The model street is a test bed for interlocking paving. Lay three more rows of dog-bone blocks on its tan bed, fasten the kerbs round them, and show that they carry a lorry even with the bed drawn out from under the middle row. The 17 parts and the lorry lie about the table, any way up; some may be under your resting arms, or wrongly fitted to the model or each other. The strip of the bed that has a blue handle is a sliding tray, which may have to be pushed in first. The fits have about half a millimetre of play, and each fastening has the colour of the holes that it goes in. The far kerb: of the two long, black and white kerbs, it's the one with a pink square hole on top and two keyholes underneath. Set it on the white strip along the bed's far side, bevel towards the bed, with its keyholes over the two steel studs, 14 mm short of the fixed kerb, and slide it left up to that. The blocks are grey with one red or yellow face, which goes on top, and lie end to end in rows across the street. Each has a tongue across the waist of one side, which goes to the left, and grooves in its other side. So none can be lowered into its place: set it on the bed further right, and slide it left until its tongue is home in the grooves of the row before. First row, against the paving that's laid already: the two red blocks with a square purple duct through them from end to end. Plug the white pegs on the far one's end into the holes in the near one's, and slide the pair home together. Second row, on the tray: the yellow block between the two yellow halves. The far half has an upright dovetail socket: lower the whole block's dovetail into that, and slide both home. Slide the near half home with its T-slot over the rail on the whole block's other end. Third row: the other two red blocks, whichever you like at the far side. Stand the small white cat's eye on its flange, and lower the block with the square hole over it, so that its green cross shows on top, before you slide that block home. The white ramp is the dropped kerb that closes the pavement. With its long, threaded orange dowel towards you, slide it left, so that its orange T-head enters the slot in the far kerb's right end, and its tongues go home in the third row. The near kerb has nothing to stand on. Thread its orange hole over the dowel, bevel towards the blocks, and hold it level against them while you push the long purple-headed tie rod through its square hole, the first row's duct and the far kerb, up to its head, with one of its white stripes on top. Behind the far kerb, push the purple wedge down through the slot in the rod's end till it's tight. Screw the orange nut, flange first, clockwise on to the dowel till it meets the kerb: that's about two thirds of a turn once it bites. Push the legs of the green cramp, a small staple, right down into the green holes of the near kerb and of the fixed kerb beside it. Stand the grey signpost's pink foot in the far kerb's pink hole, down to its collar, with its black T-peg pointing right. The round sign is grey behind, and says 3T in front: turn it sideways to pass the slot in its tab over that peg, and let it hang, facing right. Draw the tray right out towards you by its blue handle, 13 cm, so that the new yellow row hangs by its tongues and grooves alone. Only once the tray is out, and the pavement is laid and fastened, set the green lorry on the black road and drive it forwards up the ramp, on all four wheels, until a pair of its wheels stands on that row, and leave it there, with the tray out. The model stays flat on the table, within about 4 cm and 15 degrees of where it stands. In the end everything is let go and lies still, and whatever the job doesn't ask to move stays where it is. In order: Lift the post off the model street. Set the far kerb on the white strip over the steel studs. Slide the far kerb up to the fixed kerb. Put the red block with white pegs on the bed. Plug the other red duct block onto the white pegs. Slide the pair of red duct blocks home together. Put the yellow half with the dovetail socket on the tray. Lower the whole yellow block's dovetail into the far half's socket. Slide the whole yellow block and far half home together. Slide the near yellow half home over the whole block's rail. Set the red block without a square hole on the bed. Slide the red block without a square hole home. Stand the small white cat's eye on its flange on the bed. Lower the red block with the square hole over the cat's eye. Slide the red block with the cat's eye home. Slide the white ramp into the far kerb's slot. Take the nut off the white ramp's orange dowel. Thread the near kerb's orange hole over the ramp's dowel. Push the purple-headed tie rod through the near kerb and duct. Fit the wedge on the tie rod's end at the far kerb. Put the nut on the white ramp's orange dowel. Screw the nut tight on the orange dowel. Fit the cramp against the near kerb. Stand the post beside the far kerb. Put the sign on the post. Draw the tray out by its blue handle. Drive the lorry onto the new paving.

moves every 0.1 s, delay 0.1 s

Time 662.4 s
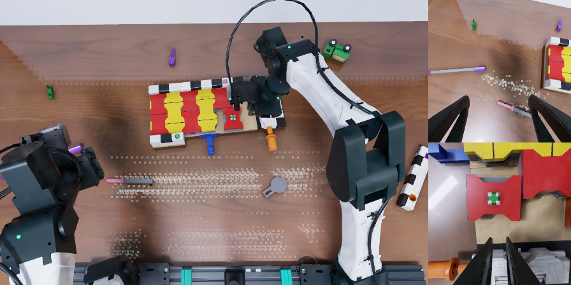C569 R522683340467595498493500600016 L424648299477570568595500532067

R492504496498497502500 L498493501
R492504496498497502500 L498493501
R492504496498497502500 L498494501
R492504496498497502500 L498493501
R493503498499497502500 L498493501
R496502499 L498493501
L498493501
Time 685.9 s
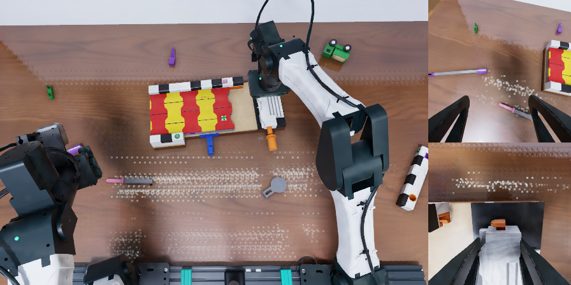C569 R532689359497597525600501510040 L424646300475568569594501533068

R499500500500500500461
R500499500500500500461
R500499501
R500499501
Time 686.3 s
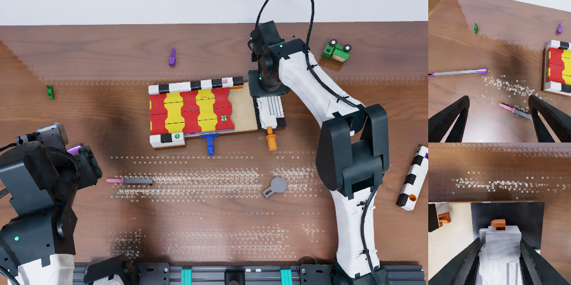C569 R532689359497597525600501510040 L424646300475568569594501533068

hold
hold
R494498501
R489497500500499500490
R486497500
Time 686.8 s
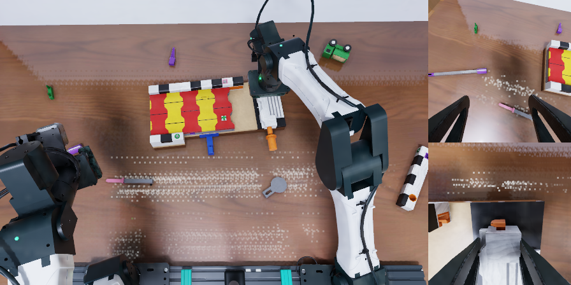C569 R532689359497597524600501509040 L424646300475568569594501533068

R483497500
R480497499
R481498499
R485498499
